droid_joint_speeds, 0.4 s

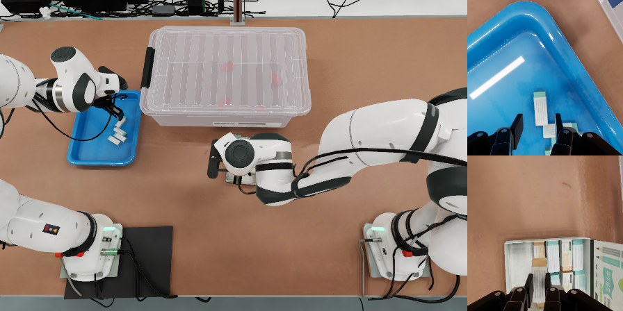R joints 58 21 11 -123 -29 145 11, 227 9 84, 23 -1 -97, 96 -13 23, 18. L joints -15 7 10 -147 -3 154 33, 448 496 66, -1 -2 -100, -57 -82 2, 42. Camera -82 21 1040, 35 1 -94, 0 -100 -1

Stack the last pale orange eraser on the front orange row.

[0.07, 0.07, -0.05, 0.06, -0.06, -0.01, 0.17, 1.00, 0.00, 0.00, 0.00, 0.00, 0.00, 0.00, 0.00, 0.53]
